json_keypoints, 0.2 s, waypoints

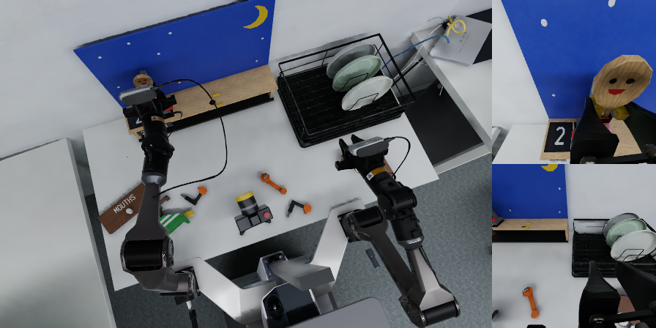R 218 -292 269, 88 0 -47, 1 -100 2, 29. L 537 202 301, 95 -1 -30, -1 -100 -2, 41. Camera 23 72 1080, 26 -8 -96, -32 -95 0
{"right": {"points": [112.4, -292.7, 325.5, 218.0, -267.6, 268.7, 218.6, -316.9, 269.5]}, "left": {"points": [423.0, 202.4, 337.5, 536.9, 171.2, 300.3, 537.7, 232.2, 301.6]}}

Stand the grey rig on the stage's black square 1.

{"right": {"points": [112.3, -292.8, 325.2, 217.9, -267.3, 268.4, 218.6, -317.3, 269.2]}, "left": {"points": [422.5, 204.3, 335.0, 536.4, 195.5, 296.9, 536.4, 215.5, 297.5]}}
